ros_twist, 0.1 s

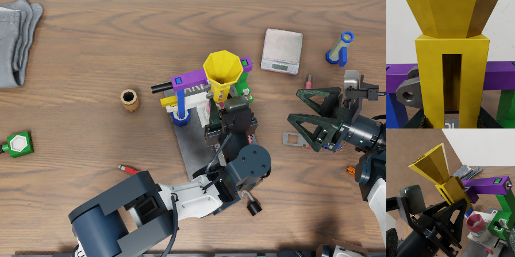R 290 -161 273, 44 90 -2, 76 -38 -53, 91. L 336 -16 213, 96 27 -1, 27 -96 -1, 30. Camera 22 38 925, 33 0 -95, 0 -100 0

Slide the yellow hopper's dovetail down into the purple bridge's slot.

right_twist: {linear: {x: 0.000, y: 0.000, z: 0.000}, angular: {x: 0.00, y: 0.00, z: 0.00}}
right_gripper: {position: 0.091}
left_twist: {linear: {x: 0.000, y: -0.003, z: -0.004}, angular: {x: 0.00, y: 0.00, z: 0.00}}
left_gripper: {position: 0.000}
